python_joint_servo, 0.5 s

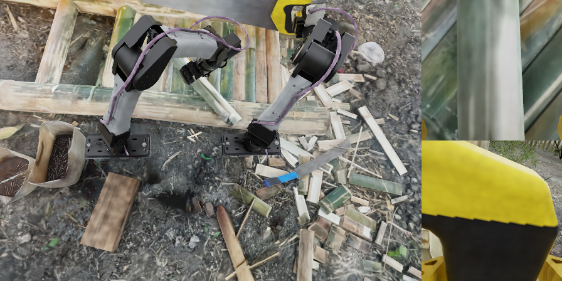R joints -34 113 47 57 -27 -20, 454 -446 295, 98 -12 -13, -8 -96 28, 53. L joints -54 120 82 -52 -25 -90, 283 -39 183, 34 25 -91, 60 -80 1, 86. Camera -210 2 988, 26 -10 -96, -4 -99 9
right.servo_j([-0.594, 1.967, 0.823, 0.999, -0.465, -0.344])
right.gripper.move(0.053)
left.servo_j([-0.934, 2.095, 1.433, -0.904, -0.437, -1.575])
left.gripper.move(0.086)

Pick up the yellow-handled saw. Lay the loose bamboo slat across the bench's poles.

right.gripper.move(0.012)
left.servo_j([-0.844, 2.213, 1.336, -0.643, -0.426, -1.462])
